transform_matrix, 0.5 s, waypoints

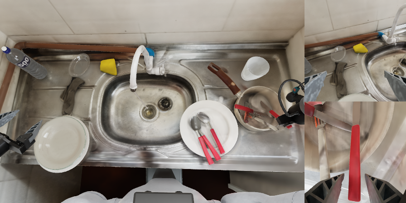R 262 -445 107, -17 -5 -98, 29 -96 0, 28. L 253 403 285, 76 -29 -58, -37 -93 -1, 83. Camera 157 1 837, 26 5 -97, 0 -100 -6
right matrix: 0.941 0.293 -0.170 0.262 0.289 -0.956 -0.051 -0.445 -0.177 -0.001 -0.984 0.107; gripper: 0.028
left matrix: 0.533 -0.368 0.762 0.253 -0.222 -0.930 -0.294 0.403 0.817 -0.012 -0.577 0.285; gripper: 0.083

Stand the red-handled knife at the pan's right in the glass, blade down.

right gripper: 0.000
